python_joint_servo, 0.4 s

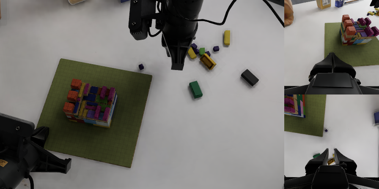R joints 36 117 -78 4 55 -53, 357 -147 54, 0 6 -100, 94 -34 -2, 18. L joints -32 103 -15 1 -43 2, 271 132 13, 62 -40 -68, -54 -84 0, 0. Camera 8 -3 688, 39 -9 -92, -27 -96 -2
right.servo_j([0.630, 2.051, -1.359, 0.070, 0.960, -0.930])
right.gripper.move(0.018)
left.servo_j([-0.559, 1.802, -0.264, 0.017, -0.745, 0.028])
left.gripper.move(0.000)

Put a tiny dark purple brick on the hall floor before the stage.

right.servo_j([0.589, 2.049, -1.341, 0.075, 0.933, -1.132])
right.gripper.move(0.019)
left.servo_j([-0.554, 1.796, -0.267, 0.023, -0.706, 0.024])
